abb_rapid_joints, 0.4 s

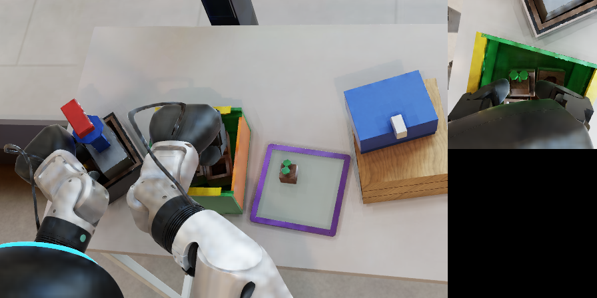R joints -66 18 61 63 -21 53 6, 341 82 55, -12 17 -98, 96 27 -7, 31, tips -21 68 129, -22 106 124, -51 43 53. L joints -31 17 -13 26 49 63 -8, 334 239 32, 15 -22 -96, 78 62 -2, 21, tips 19 68 125, 15 91 124, 47 33 51. Camera 1 -199 854, 40 25 -88, 12 -97 -23
T_ROB_R: MoveAbsJ [-66.3,18.4,61.2,62.6,-21.2,53.3,5.6], vmax, fine, tool0;
T_ROB_R: g_MoveTo 31.1;
T_ROB_R: Set_thumb [-20.5,68.3,129.3];
T_ROB_R: Set_index [-22.2,105.6,123.9];
T_ROB_R: Set_middle [-50.7,42.6,53.3];
T_ROB_L: MoveAbsJ [-30.8,16.8,-13.2,26.3,48.8,63.0,-8.4], vmax, fine, tool0;
T_ROB_L: g_MoveTo 20.7;
T_ROB_L: Set_thumb [19.3,68.3,125.0];
T_ROB_L: Set_index [15.1,91.1,123.8];
T_ROB_L: Set_middle [47.1,33.2,50.7];

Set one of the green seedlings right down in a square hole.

T_ROB_R: MoveAbsJ [-65.7,17.6,62.6,60.9,-20.9,53.2,6.5], vmax, fine, tool0;
T_ROB_R: g_MoveTo 28.3;
T_ROB_R: Set_thumb [-20.5,68.2,129.4];
T_ROB_R: Set_index [-22.3,106.0,123.9];
T_ROB_L: g_MoveTo 16.4;
T_ROB_L: Set_thumb [19.4,67.4,125.2];
T_ROB_L: Set_index [15.3,91.6,124.0];
